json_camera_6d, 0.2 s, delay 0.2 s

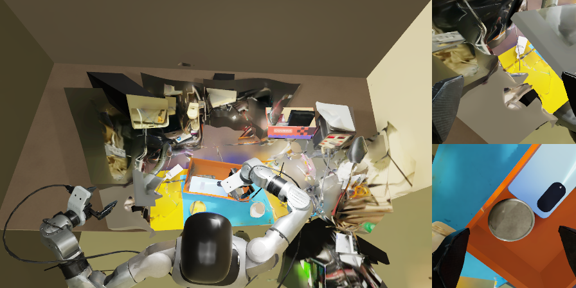R 77 170 1048, -27 53 81, -49 -79 35, 78. L -354 165 856, 45 -39 80, 85 47 -25, 82. Camera 1113, 0 -40 -92
{"right": {"position": [0.077, 0.170, 1.048], "rotation": [-0.826, 0.303, -0.475, -0.494, -0.795, 0.352], "gripper": 0.078}, "left": {"position": [-0.354, 0.165, 0.856], "rotation": [0.275, -0.793, -0.543, 0.849, 0.465, -0.250], "gripper": 0.082}}

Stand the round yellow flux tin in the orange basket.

{"right": {"position": [0.049, 0.177, 1.033], "rotation": [-0.818, 0.358, -0.450, -0.527, -0.780, 0.337], "gripper": 0.080}, "left": {"position": [-0.354, 0.165, 0.856], "rotation": [0.276, -0.793, -0.543, 0.849, 0.466, -0.250], "gripper": 0.082}}
